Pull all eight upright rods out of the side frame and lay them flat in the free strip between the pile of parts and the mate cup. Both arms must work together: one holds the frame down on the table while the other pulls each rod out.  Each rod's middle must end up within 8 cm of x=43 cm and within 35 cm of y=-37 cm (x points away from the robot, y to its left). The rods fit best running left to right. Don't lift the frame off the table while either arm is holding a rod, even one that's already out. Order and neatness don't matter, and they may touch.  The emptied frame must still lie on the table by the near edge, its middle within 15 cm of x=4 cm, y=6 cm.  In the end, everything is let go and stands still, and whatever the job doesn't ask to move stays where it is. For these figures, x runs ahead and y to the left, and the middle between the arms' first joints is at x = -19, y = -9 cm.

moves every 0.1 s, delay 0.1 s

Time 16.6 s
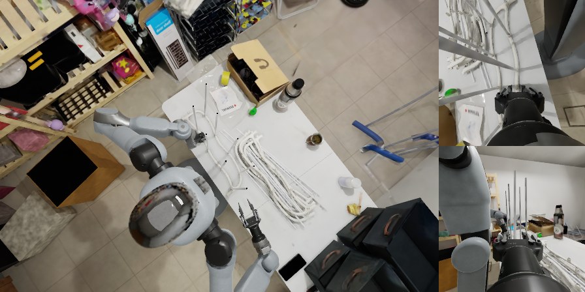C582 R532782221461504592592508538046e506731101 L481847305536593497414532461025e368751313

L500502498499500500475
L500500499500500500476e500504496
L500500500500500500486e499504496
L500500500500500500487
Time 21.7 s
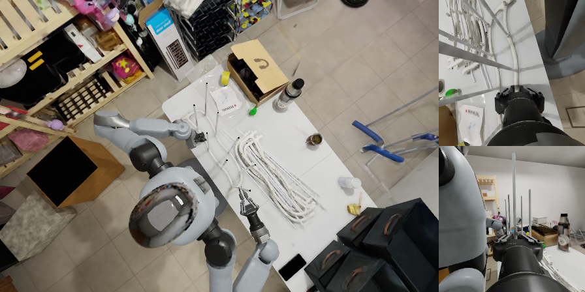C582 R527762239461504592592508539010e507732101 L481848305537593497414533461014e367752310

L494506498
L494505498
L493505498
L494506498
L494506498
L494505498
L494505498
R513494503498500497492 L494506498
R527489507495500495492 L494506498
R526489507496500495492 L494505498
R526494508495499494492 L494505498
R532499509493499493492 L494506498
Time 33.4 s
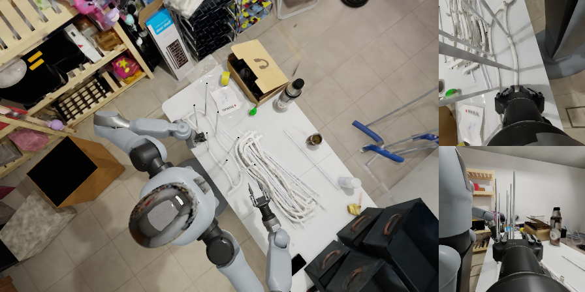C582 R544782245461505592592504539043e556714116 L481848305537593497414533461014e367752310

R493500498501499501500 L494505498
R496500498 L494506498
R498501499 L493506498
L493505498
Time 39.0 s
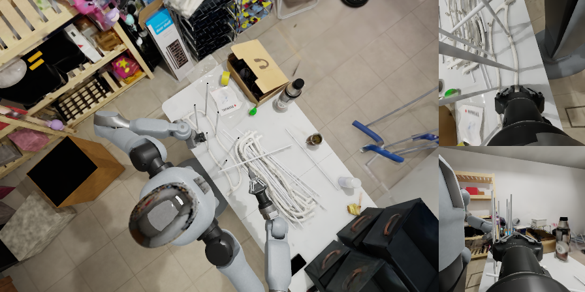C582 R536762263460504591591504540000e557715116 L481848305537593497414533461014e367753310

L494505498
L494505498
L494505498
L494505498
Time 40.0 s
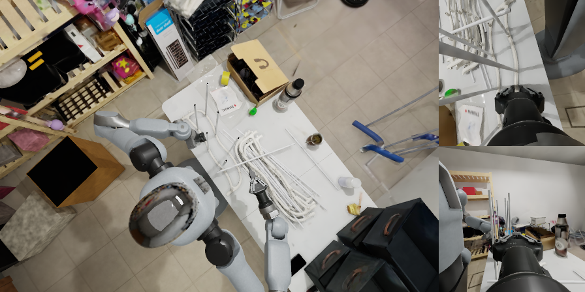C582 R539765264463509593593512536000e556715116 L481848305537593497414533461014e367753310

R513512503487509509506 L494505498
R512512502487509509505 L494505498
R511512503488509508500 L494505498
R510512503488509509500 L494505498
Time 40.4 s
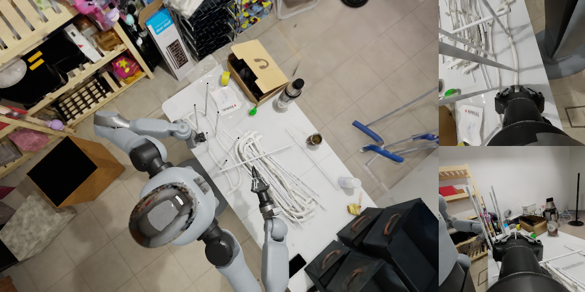C582 R545771265474523594594530518005e552716113 L481848305537593497414533461014e367753310

R509513502487509509500 L494505498
R510514502487509509505 L494505498
R509513502487508509505 L494505498
R509514502487508509505 L494505498
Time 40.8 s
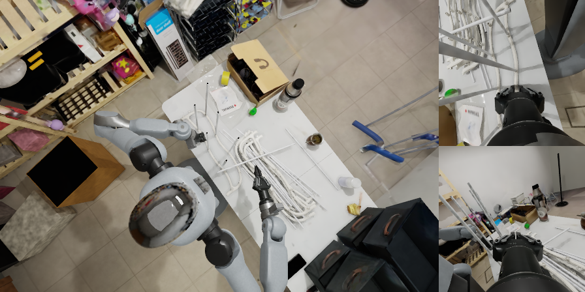C582 R549778265483539590589545497007e553716114 L481848305537593497414533461014e367753310

R509513503487508508500 L494505498
R507515503487508508500 L494505498
R507514503487508508500 L494505498
R507515502487508509506 L494505498
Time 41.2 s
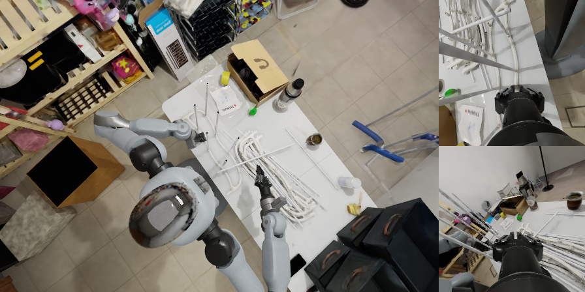C582 R553785266489555583580554475010e559714118 L481848305537593497414533461014e367753310

R507515503487508509506 L494505498
R508516503486508509507 L494505498
R508516503487507508500 L494505498
R509516504487507508505 L494505498
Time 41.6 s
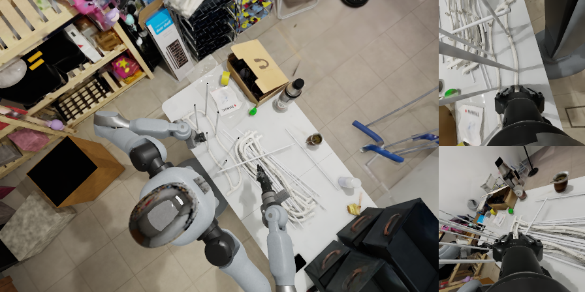C582 R556792266489568572568558455018e568710127 L481848305537593497414533461014e367753310

R509517504486508508500 L494505498
R509516505487509508500 L494505498
R508516505487509508500 L494505498
R507517504487508508505 L494505498
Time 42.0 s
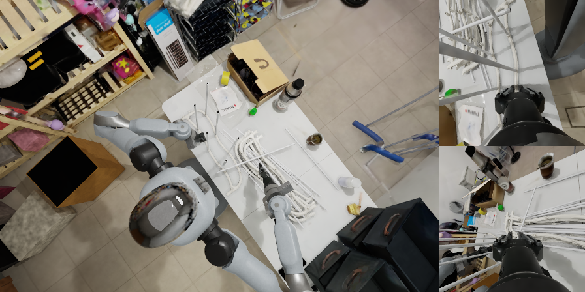C582 R559800267488580558552555435021e578704140 L481848305537593497414533461014e367753310

R506518505487508508505 L494505498
R506519505486509509505 L494505498
R506518506486508509500 L494505498
R506510505493504504500 L494505498
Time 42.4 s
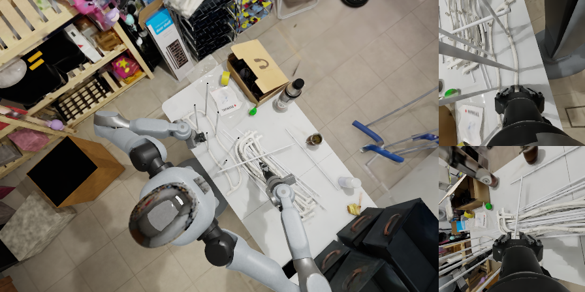C582 R561807268483589542536545418027e584702152 L481848305537593497414533461014e367753310

R502508507498502502500 L494505498
R499510505 L494505498
R499511505498501502500 L494505498
R500509504 L494505498
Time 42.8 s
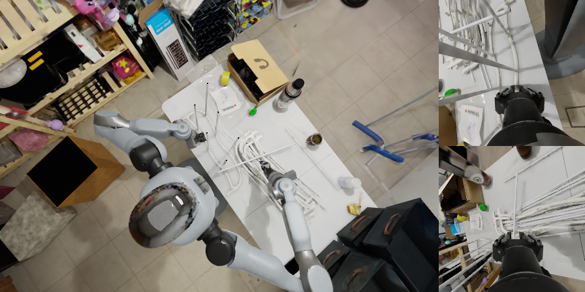C582 R561811269482590540533543416027e587707156 L481848305537593497414533461014e367753310

R500506504499501501500 L494505498
R499505504 L494505498
R499505504500501501500 L494505498
R499505503 L494505498
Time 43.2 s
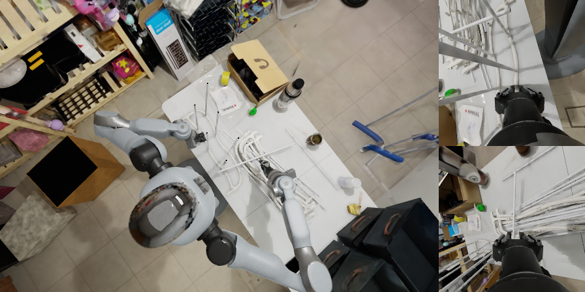C582 R561814270482590539532543415027e587710158 L481848305537593497414533461014e367753310

R500505503499501501500 L494505498
R499504503 L494505498
R499501503 L494505498
L494505498
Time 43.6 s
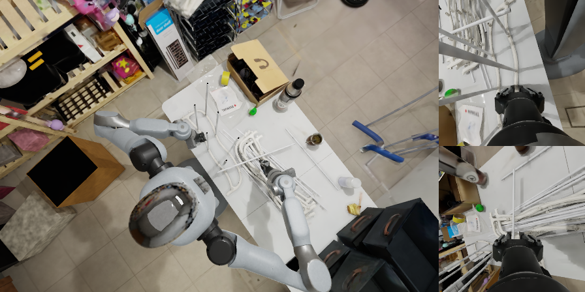C582 R561815271482591538531542415027e588713160 L481848305537593497414533461014e367753310

L494505498
L494505498
L494505498
L494505498
L494505498
L494505498
L494505498
L494505498
L494505498
L494505498
L494505498
R498512505 L494505498
R495524511 L494505498
R493531512 L494505498
R493531511 L494505498
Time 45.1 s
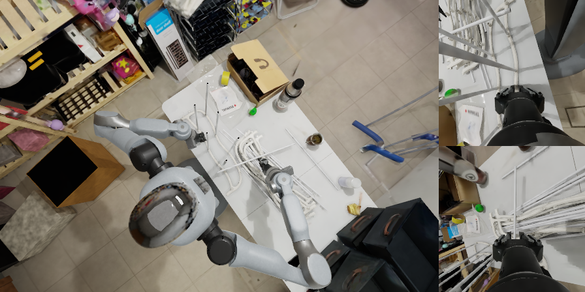C582 R560822275481590539531543415027e589715164 L481848305537593497414533461014e367753310

R495526508 L494505498
R496521506 L494505498
R498515504e503500514 L494505498
R498511503e502497512 L494505498
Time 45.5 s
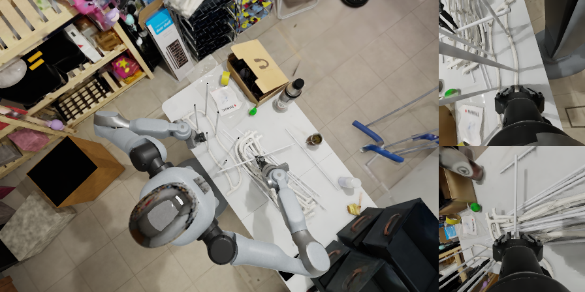C582 R558831279481590539531543415027e591718171 L481848305537593497414533461014e367753310

R500506500499500500473 L494505498
R500502499500500500473 L494505498
R501500499500500500484 L494505498
R501500499500500500492 L494505498
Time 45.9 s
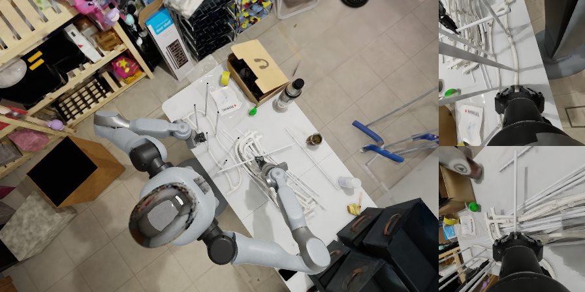C582 R557832279481590538531543415009e591718173 L481848305537593497414533461014e367753310

R501500499500500500492 L494505498
R501500499500500500492 L494505498
R501493499 L494505498
R501486499 L494505498
R504467491 L494505498
R507450482 L494505498
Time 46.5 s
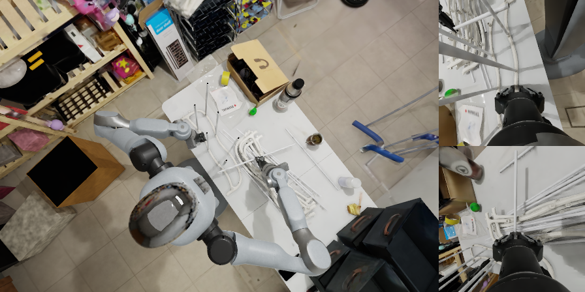C582 R558826277480591537530542414010e590718168 L481848305537593497414533461014e367753310

R510442480 L494505498
R508442480 L494505498
R504465490 L494505498
R500487497e493514488 L494505498
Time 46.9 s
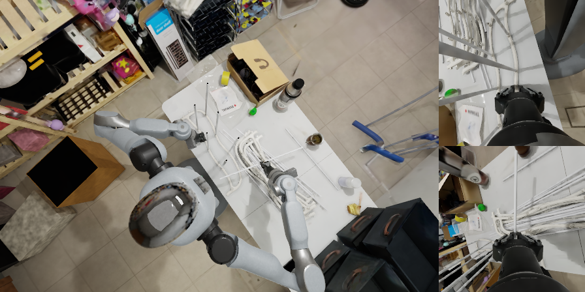C582 R562807270482590538531542415010e585722153 L481848305537593497414533461014e367753310

R499498500 L494505498
L494505498
L494505498
L494505498
L494505498
L494505498
L494505498
L494505498
L494505498
L494505498
L494505498
R507499500499493497492 L494505498
R514498501499485493492 L494505498
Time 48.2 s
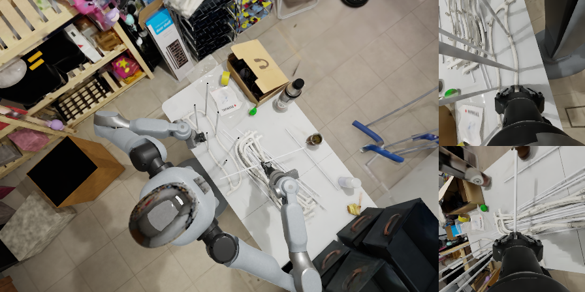C582 R561806269481591537535542416010e584724152 L481848305537593497414533461014e367753310

R520497503499484491492 L494505498
R519498502498484492492e509478516 L494505498
R519498502498483492492e509473517 L494505498
R521499501498483491492 L494505498
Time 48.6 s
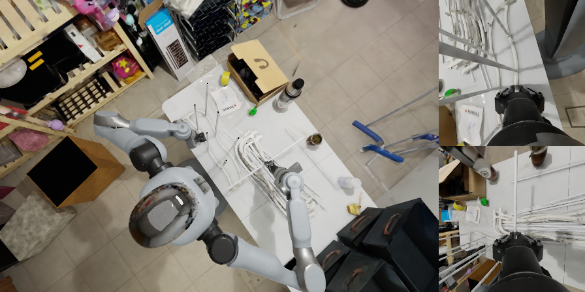C582 R569805270483594531560535428010e587717157 L481848305537593497414533461014e367753310

R520500501499484492492 L494505498
R518500501499484493492e505427531 L494505498
R521500498497484491492e499406544 L494505498
R526500494496483489492e491412548 L494505498
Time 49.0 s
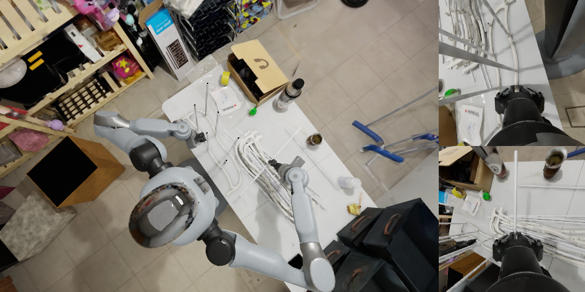C582 R573805272485595527579528445010e588700167 L481848305537593497414533461014e367753310

R528500493496483489492 L494505498
R525501495497483490492 L494505498
R521501497498484491492e489470528 L494505498
R520501498498484492492e491476525 L494505498
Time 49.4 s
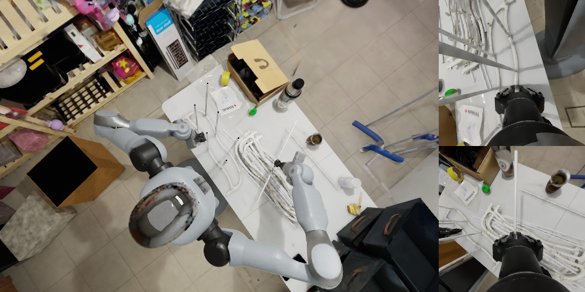C582 R582806270492597521593515466010e585679181 L481848305537593497414533461014e367753310

R521501498497483491492 L494505498
R521501499498484491492 L494505498
R518502500498484492492 L494505498
R517503499498484493492e489482525 L494505498
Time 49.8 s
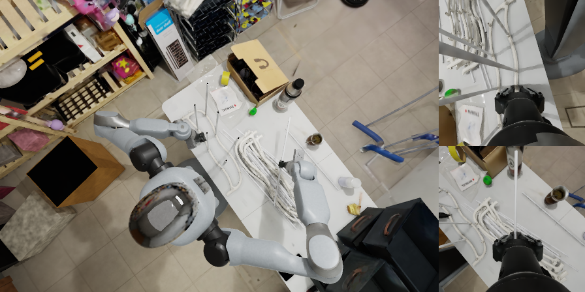C582 R590806270500599517600501491010e582673189 L481848305537593497414533461014e367753310

R517503499498483493492e486477530 L494505498
R521502496497483491492 L494505498
R520503498498484491492 L494505498
R518503499498484492492e488487523 L494505498
